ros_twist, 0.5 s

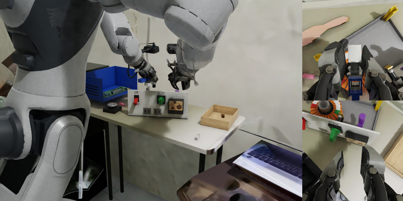R 330 -237 177, 55 57 -62, 72 -70 -1, 28. L 431 -42 146, 72 -4 -69, -6 -100 1, 19. Camera -517 -756 445, 75 58 -32, 61 -79 0

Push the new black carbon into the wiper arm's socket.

right_twist: {linear: {x: 0.000, y: 0.000, z: 0.000}, angular: {x: 0.00, y: 0.00, z: 0.00}}
right_gripper: {position: 0.028}
left_twist: {linear: {x: -0.002, y: -0.001, z: -0.032}, angular: {x: 0.00, y: 0.03, z: 0.00}}
left_gripper: {position: 0.000}
